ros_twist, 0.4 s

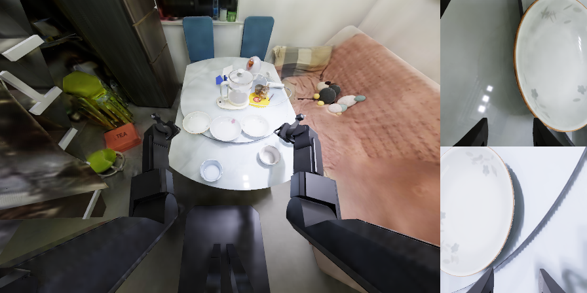R 614 -292 88, 59 24 -77, -29 -82 -49, 32. L 635 261 85, 63 -23 -74, 34 -78 52, 31. Base. Camera 218 25 636, 50 0 -87, -1 -100 0

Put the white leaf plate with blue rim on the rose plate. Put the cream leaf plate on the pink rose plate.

right_twist: {linear: {x: 0.017, y: 0.003, z: -0.019}, angular: {x: 0.47, y: 0.23, z: -0.16}}
right_gripper: {position: 0.032}
left_twist: {linear: {x: 0.025, y: -0.005, z: -0.025}, angular: {x: -0.52, y: 0.22, z: 0.20}}
left_gripper: {position: 0.032}
cmd_vel: {linear: {x: 0.000, y: 0.000}, angular: {z: 0.000}}
